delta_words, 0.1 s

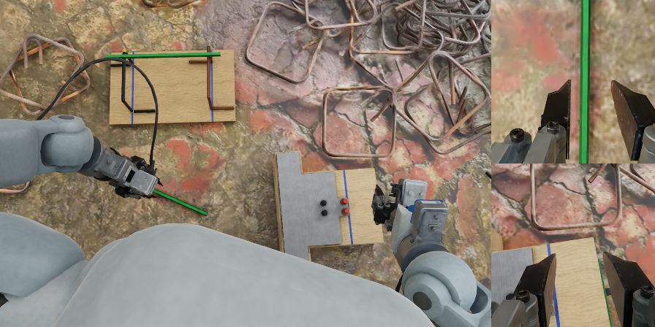R 280 908 119, 3 82 57, 100 0 -5, 33. L -208 1067 137, 39 91 -17, -41 1 -91, 28. Camera 1174, 0 98 18, 100 0 0

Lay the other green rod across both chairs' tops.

R right 0 open 1 L left 26 down 59 away 11 ccw 1 tipleft 1 close 1
